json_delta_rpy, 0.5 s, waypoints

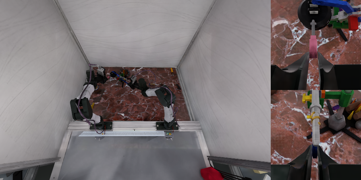R 405 63 109, 53 83 -19, 85 -53 5, 8. L 420 282 182, 78 -45 -44, -50 -86 0, 13. Camera -178 4 964, 51 -1 -86, 0 -100 1

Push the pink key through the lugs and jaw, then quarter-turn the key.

{"right": {"position": {"x": -0.9, "y": -5.2, "z": 21.4}, "rotation": {"roll": -4.7, "pitch": 1.6, "yaw": 2.0}, "grip": 0.00}, "left": {"position": {"x": 0.0, "y": -0.1, "z": 0.0}, "rotation": {"roll": -0.1, "pitch": 0.1, "yaw": 0.1}, "grip": 0.00}}
